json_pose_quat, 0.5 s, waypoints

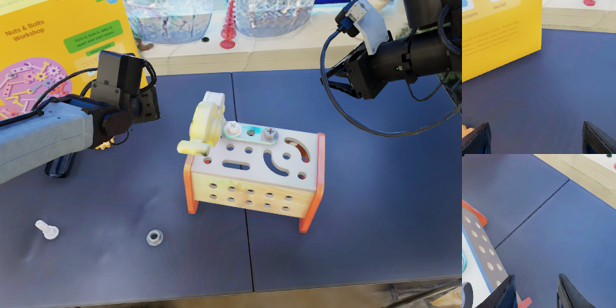R 409 -161 254, 55 49 -68, 66 -75 -1, 32. L 516 217 118, 77 2 -64, 5 -100 2, 67. Camera 15 71 631, 55 -8 -83, -12 -99 1
{"right": {"position": [0.409, -0.161, 0.254], "rotation": [0.143, -0.858, -0.323, -0.373], "gripper": 0.032}, "left": {"position": [0.516, 0.217, 0.118], "rotation": [0.001, -0.904, -0.025, -0.426], "gripper": 0.067}}

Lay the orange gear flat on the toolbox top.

{"right": {"rotation": [0.144, -0.858, -0.322, -0.374]}, "left": {"position": [0.470, 0.301, 0.060], "rotation": [0.006, -0.911, -0.022, -0.411], "gripper": 0.068}}
